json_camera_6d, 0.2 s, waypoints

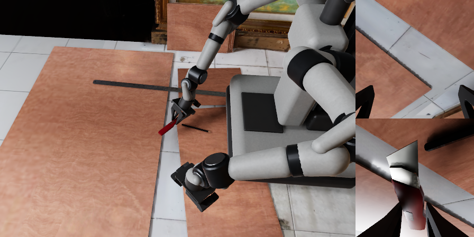R -10 10 1311, -42 73 54, 66 65 -37, 25. L 43 228 854, -5 61 79, 64 63 -45, 89. Camera 1110, 0 -61 -79
{"right": {"position": [-0.010, 0.010, 1.311], "rotation": [0.625, -0.201, 0.754, 0.659, 0.654, -0.372], "gripper": 0.025}, "left": {"position": [0.043, 0.228, 0.854], "rotation": [0.769, -0.480, 0.422, 0.637, 0.628, -0.446], "gripper": 0.089}}

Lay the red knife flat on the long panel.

{"right": {"position": [0.008, 0.044, 1.283], "rotation": [0.565, -0.247, 0.787, 0.722, 0.610, -0.327], "gripper": 0.012}, "left": {"position": [0.043, 0.227, 0.854], "rotation": [0.769, -0.481, 0.420, 0.637, 0.626, -0.449], "gripper": 0.089}}
